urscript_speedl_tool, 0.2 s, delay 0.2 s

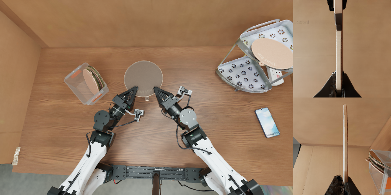R 0 654 214, -64 1 77, 0 100 -1, 4. L -95 654 220, 59 0 81, 0 100 0, 4. Camera 945, -6 96 27, 100 6 0

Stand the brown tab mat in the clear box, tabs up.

speedl(in_tool([0.000, 0.000, 0.000, 0.03, -0.04, 0.02]), a=5) # right
rq_move(137) # right
speedl(in_tool([0.000, 0.007, 0.000, -0.02, 0.00, 0.03]), a=5) # left
rq_move(255) # left
